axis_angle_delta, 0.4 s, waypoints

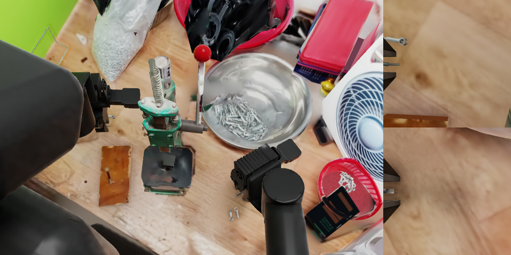R 354 -210 14, -1 0 -100, -52 -85 0, 26. L 345 232 14, 0 0 -100, -87 -49 0, 21. Camera 58 -206 947, 38 20 -90, 46 -89 0

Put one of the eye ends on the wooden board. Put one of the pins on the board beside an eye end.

right position: 0.1 0.0 0.2; rotation: -0.12 -0.48 0.87 0.5; gripper: 0.0
left position: 0.2 -0.1 0.0; rotation: -0.48 -0.75 -0.45 0.3; gripper: 0.0
